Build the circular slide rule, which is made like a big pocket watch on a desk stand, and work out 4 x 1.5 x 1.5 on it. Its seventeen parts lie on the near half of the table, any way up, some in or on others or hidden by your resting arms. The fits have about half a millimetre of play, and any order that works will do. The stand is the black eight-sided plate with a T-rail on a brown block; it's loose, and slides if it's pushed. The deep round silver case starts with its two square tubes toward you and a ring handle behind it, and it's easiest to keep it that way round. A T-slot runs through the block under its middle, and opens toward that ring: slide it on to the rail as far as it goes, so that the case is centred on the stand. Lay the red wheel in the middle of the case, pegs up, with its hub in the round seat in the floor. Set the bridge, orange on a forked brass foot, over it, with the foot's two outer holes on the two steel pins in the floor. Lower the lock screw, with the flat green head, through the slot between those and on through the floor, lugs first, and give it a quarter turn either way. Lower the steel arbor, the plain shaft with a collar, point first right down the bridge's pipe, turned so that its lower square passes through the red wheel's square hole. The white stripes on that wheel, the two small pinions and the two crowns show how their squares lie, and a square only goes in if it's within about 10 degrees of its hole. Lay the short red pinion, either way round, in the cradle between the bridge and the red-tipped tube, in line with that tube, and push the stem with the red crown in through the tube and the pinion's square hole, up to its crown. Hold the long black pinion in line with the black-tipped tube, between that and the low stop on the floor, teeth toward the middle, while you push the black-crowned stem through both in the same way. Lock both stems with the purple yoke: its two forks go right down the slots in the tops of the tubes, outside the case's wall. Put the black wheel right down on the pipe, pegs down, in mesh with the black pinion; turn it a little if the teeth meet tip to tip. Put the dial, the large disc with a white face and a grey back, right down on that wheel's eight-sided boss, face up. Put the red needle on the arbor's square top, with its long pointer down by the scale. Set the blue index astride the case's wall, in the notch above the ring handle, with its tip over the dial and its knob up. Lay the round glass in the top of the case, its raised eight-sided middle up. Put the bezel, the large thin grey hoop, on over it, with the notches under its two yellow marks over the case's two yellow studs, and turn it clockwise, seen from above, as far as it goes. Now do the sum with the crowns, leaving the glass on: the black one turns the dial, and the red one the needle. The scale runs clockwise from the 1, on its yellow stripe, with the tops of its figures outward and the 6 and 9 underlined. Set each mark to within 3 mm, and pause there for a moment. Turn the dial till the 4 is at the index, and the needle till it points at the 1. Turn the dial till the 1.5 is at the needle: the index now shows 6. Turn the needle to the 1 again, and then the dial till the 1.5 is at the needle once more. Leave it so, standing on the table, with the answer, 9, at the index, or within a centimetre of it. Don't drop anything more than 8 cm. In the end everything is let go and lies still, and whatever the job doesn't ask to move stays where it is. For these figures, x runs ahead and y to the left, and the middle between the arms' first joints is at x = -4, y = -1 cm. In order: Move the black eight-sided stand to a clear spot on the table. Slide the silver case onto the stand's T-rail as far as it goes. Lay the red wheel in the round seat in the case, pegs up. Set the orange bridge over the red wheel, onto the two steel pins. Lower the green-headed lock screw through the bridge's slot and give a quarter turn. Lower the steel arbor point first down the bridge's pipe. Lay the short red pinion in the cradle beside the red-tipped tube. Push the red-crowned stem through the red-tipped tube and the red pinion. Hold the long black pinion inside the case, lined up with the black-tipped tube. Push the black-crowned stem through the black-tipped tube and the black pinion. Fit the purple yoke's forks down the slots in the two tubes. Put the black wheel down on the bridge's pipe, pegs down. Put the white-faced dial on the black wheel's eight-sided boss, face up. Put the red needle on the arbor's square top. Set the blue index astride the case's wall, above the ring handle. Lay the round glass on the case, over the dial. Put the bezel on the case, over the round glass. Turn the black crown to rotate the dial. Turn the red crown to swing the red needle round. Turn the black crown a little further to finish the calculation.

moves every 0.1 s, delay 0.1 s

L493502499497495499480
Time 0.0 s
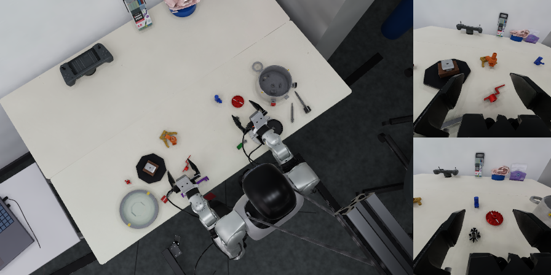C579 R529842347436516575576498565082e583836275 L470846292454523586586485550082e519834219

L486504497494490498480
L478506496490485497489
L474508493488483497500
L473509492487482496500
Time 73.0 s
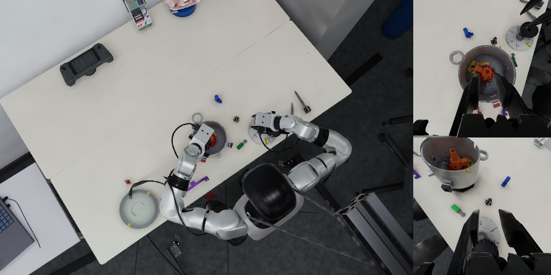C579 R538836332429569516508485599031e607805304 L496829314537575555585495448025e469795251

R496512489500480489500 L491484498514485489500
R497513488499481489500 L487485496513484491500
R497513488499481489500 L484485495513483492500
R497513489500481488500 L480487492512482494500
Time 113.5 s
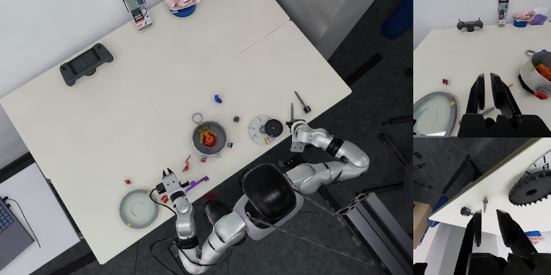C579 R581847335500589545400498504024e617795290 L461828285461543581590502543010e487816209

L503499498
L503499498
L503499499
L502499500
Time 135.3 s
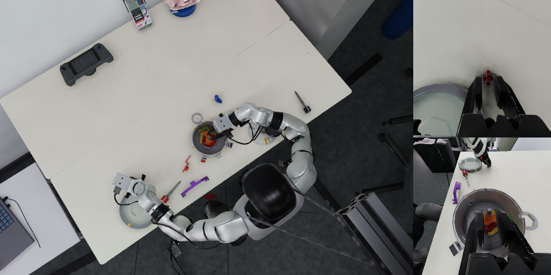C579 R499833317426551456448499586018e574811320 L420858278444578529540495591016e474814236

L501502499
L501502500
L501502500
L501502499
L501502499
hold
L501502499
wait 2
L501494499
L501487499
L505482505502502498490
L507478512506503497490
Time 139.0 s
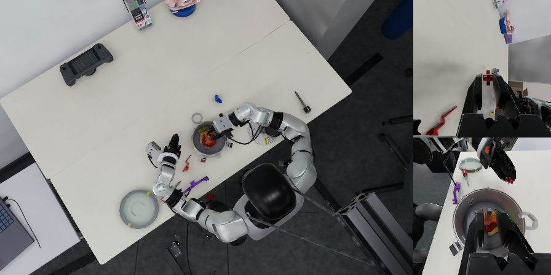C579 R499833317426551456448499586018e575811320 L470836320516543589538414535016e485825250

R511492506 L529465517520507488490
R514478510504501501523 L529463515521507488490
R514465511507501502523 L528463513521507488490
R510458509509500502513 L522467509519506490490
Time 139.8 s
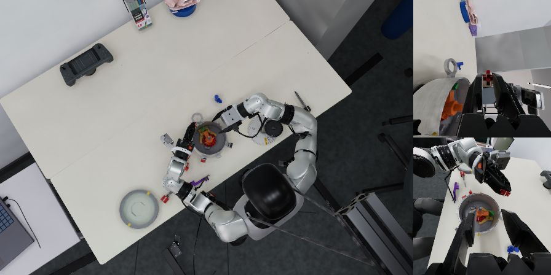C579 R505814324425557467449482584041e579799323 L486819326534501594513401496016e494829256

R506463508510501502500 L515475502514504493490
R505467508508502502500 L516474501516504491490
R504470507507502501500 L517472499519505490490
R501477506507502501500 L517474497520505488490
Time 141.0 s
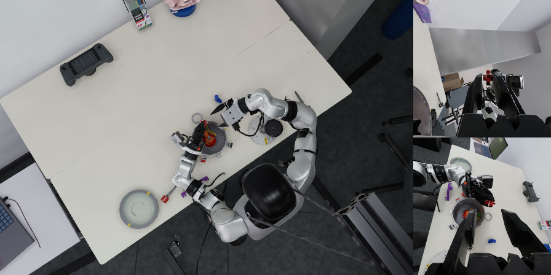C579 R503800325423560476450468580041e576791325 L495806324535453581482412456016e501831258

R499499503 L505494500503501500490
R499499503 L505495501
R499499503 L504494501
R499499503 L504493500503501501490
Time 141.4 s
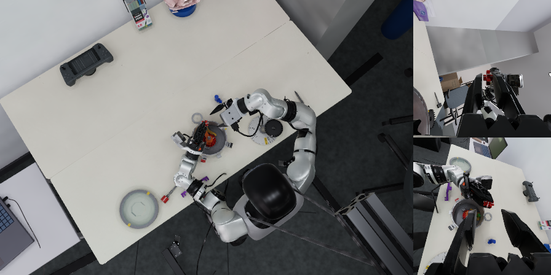C579 R503800326423560476450468581041e576791325 L496807324535452581481412456016e502831258

R499499502 L503494500
R500499502 L502494500
L501497500
hold
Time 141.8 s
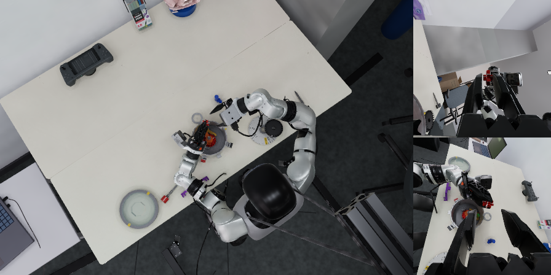C579 R503800326423560477451468581041e576791325 L497805324536451579482413454016e502831258

hold
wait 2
R494504499
R489508498
R486510498499499501500
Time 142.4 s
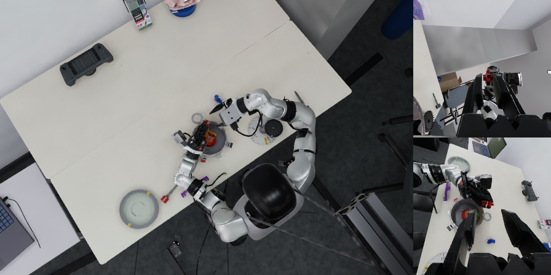C579 R501801326423560477451468581041e575792325 L497805324536450579482413454016e502831258

R492507500
R493506499
R494507498
R493507497
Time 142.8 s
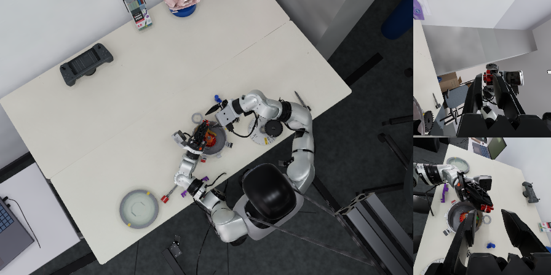C579 R498803325422559476451467580041e572793325 L497805324536450579482413454016e502831258

R494507498
R494507499
R494507498
R494506498
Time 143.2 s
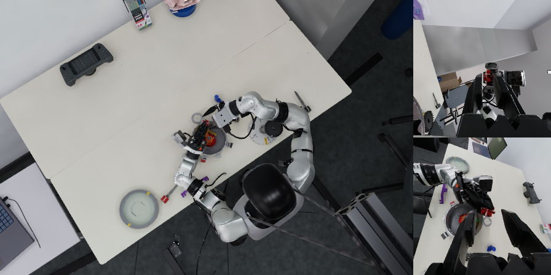C579 R496805325423559476451468581041e571794325 L497805324536450579482413454016e502831258

R496504498500500500475
R499503499500500499475
R500502499500500500485
R500501500500501500491
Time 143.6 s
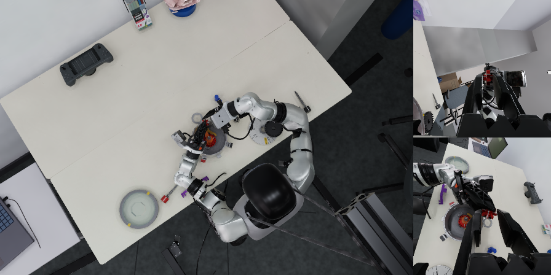C579 R495806324423559476451468581025e570794325 L496805324535450579482413454016e502831258

R500501500500501500491
R500501500500501500491
hold
hold
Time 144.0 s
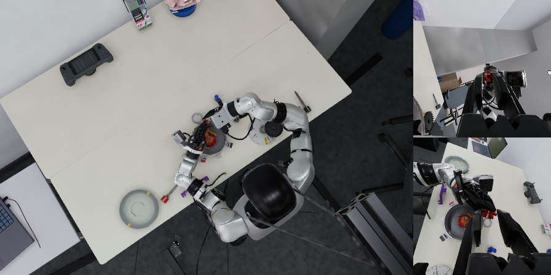C579 R495806324423559477451467581025e570794325 L496805324535451580482413454016e502831258

hold
hold
L500500500500501500514
L500500500500501500509
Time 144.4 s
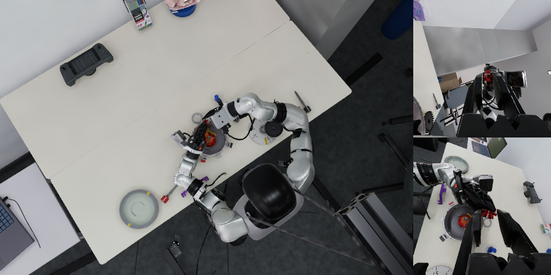C579 R495806325422559477451467581025e570794325 L496805324536451579482413454018e502831258

L500500500500500500506
L498500501
hold
hold
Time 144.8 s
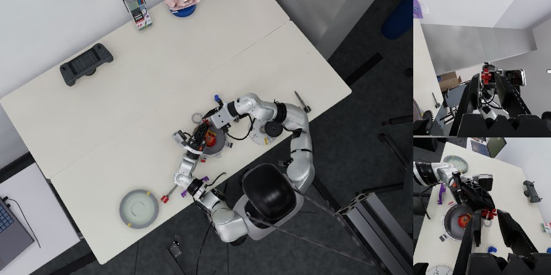C579 R495806325422559477452468581025e570795325 L497805324536450579481413454025e502831258

hold
hold
L497504495
L495507490
L492512481500501501500
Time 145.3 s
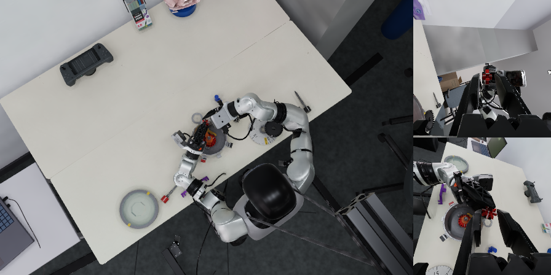C579 R495806325423559477451468581025e570795325 L496806323536451580482413455025e501831257

L489515475500501502500
L488516473500503509516
L488516474499504515516e467494472
R500503498504497495490 L488517476499506520508e462488472
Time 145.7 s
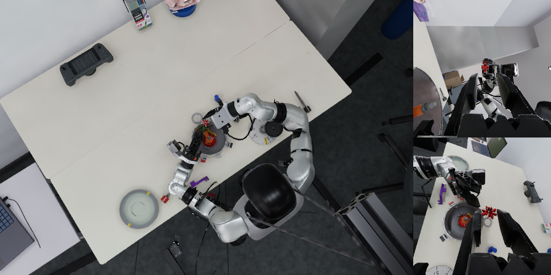C579 R495806325423559477451468581025e569794325 L491811314542455579490412454040e495831250

R500507495508495490490 L491518478498507520500
R501512494511493486490 L490517479499506520500
R502517493512493483490 L488516478499505521500
R503517494513493483490 L487516478499505521500
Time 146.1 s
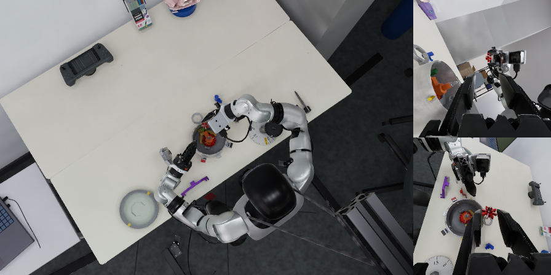C579 R495807322431569478442465574025e567790325 L488816306557467575507411456040e484826242

R503517495513494482490 L485517477499505521500
R503517495513494482490 L484517477499504522500
R503517495513494482490 L484517477499504522500
R504517496513494483490 L483516476500504522500
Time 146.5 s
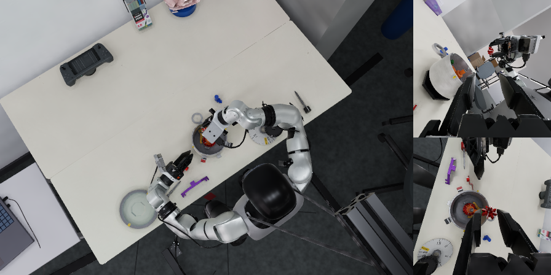C579 R495811318450585485426468559025e560784324 L482822297570487571529415455040e477819236

R504516497513494483490 L482516476500504522500
R504515497513495483490 L482516476500504523500e490480485
R504515497513495483490 L481516476499504523500e491480485
R503514498514495483490 L481515475500504522500
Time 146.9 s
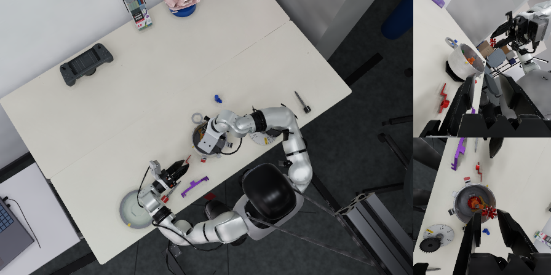C579 R496816315469595495415475547025e553779321 L477828289575507565548425454040e473812231

R503514498514494483490 L482514476501504522500
R503513499514494484490e479483484 L481514475501504522500
R503513498514494484490e480483482 L481513476501504522500
R505514497513495483490 L481513476501503522500
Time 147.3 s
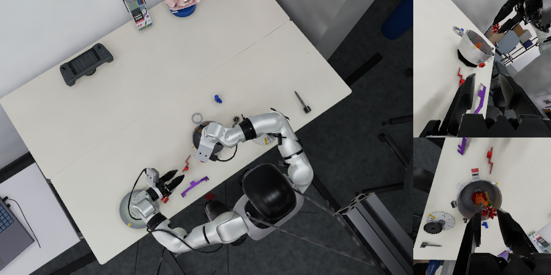C579 R496819313485598508408483536025e546775317 L472833281576525561560437451040e471806227

R505515498513495483490 L481513477501504523500
R504521501511496485490 L479513477500504524500
R502527503510497489490 L478513477500504525500
R502535505507500494490e487511491 L478512476500503524500
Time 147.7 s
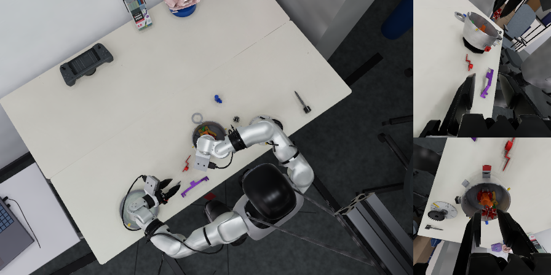C579 R497826309503597522403498524025e538774310 L467839272571545554571455446040e471802223

R502540506504501497490e490514495 L477510478501503524500
R502531506501503499490 L481505485501502518500
R502525506 L480505485501502519500
R501521506 L478508481501502521500e501486492
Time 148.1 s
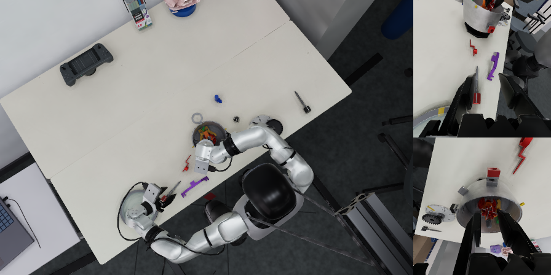C579 R497837310505597524403499524025e535778308 L463843266563559551576470442040e472800220

R501516505 L482505484501501517500e500487494
R500508506 L484505486501502515500
R500502505 L485506486500501514500
R500502504 L483505485499502516500
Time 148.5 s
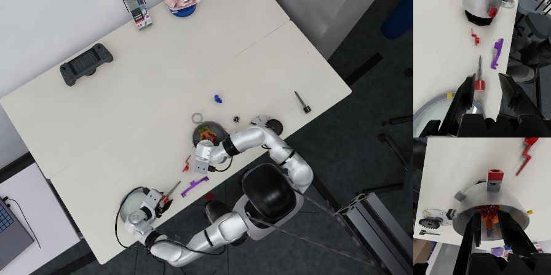C579 R497840310505597524403499524025e534780308 L459846260554568549577484438040e472797218

R501502504 L485502488499501513500
R501502504 L486501491500500511500
R500502504 L486500492500500510500
R500501502 L486500492500500510500
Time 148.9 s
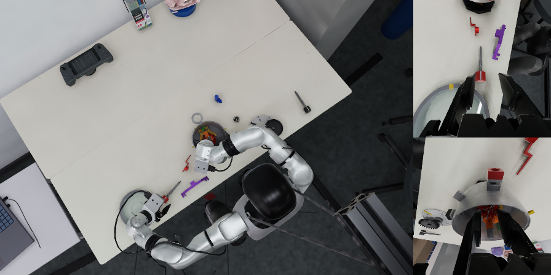C579 R497840311506597525403499525025e534781308 L457848257548574547577491436040e473796216

L485500491500500510500
L486500490500500510500
L486500491500500510500
L488498493499499508500
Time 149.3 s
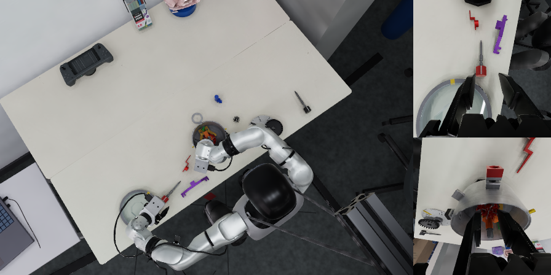C579 R497840311506597525403499526025e534781308 L455849255544577547576497435040e473795216

L489497496499499506500
L490496497499499505500
L491497498500499504500
L492496498500499503500
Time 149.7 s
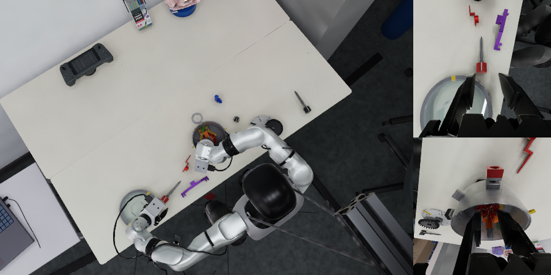C579 R497841311506597525403499525025e534781308 L455849254542578547576499435040e474795215

L492496498500498503500
L493497498499498503500
L496499498
L498499499
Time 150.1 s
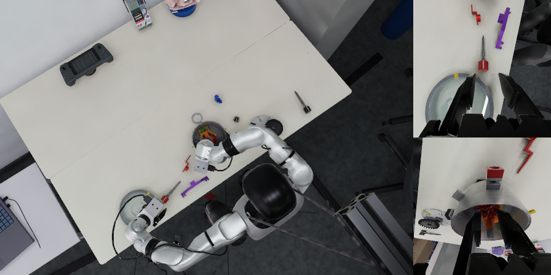C579 R497841311506597525403499525025e534781308 L453849254539579547577501436040e474794215

hold
hold
hold
hold
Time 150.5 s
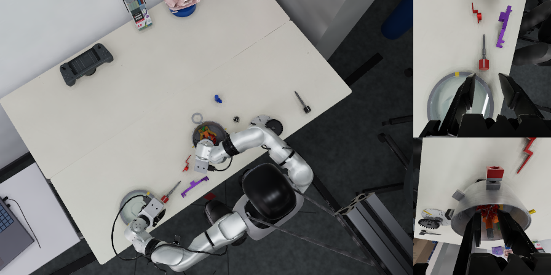C579 R497841311506597525403499525025e535781308 L452849254538580547577501436040e474794215

R500500501501500503490
R500501502503500507490
R500501502503500509490
R499500502503501511490
R499500502503501511490
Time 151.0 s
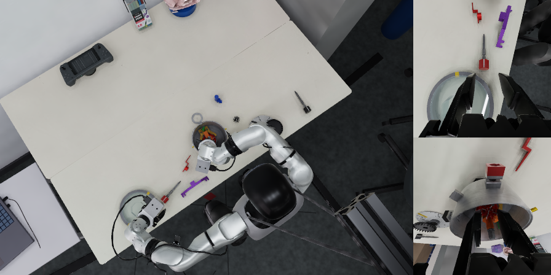C579 R498841312497596529404490525025e536781310 L453848254538580547577501436040e474794215

R499500501503500511490
R498499501503500511490
R498499501503500511490
R498498501502500507490
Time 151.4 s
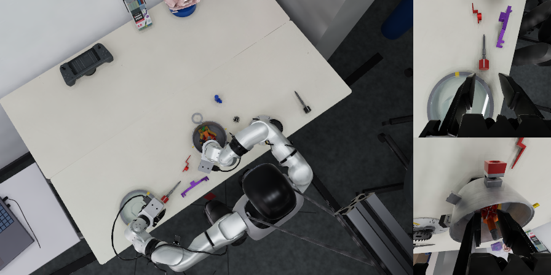C579 R498842312486594532406477525025e538782313 L453848254538580547577501436040e474794215

R498498500501500504490
R498498500
R498498500
R499500500
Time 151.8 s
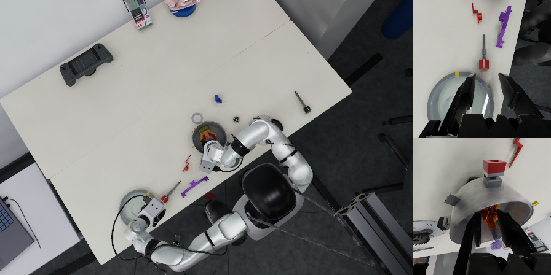C579 R498842312483593533407474525025e539783313 L453848254538580547577501436040e474794215

R499502500
R499504500
R499504500
R499505500
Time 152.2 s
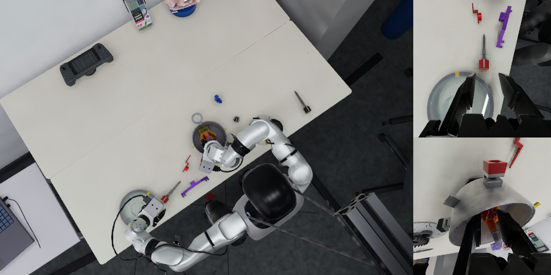C579 R498843312483593533407474525025e539784313 L453848254538580547577501436040e474794215

R499505501
R499506501
R499506500
R500504500
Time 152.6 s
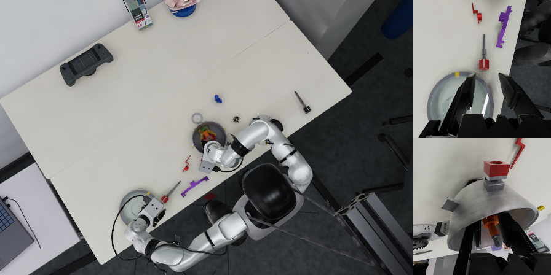C579 R497844313482593533407473525025e539785313 L453848254538580547577501436040e474794215

R500503500
R500500500
hold
R500499500
hold
R500499500500500500514
R500499500500500500505
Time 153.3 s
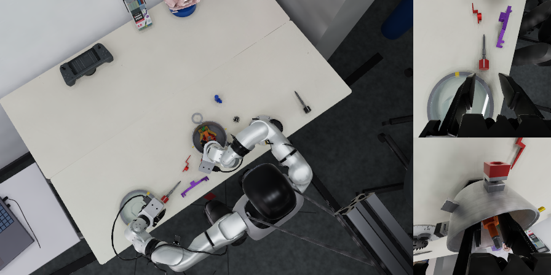C579 R497844313482593533407473525028e539785313 L453848254538580547577501436040e474794215

hold
hold
hold
hold
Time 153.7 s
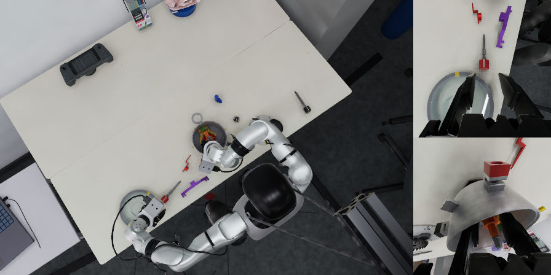C579 R497844313483593533407473526030e539785313 L453848254538580547577501436040e474795215

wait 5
L501508506501501499500
L502513510
L503517509
L502513502
L503511503
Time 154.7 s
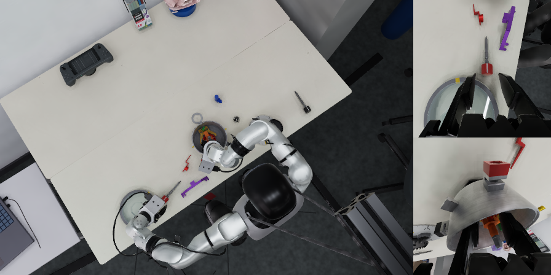C579 R497844313483593533407473526030e539785313 L453852257540578548576501435040e473798216

L504510504
L505510505
L505509505
L504508504
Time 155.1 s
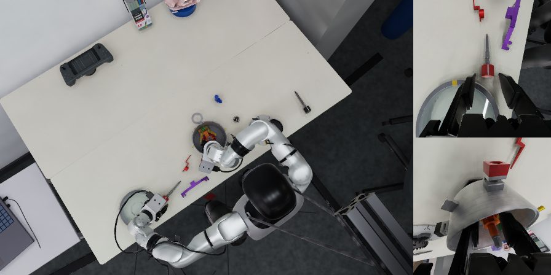C579 R497844313483593533407473526030e539785313 L454855258539579548577501436040e473800217

L504508504
L504507504
L504505503500501500474
L503503501500501500474
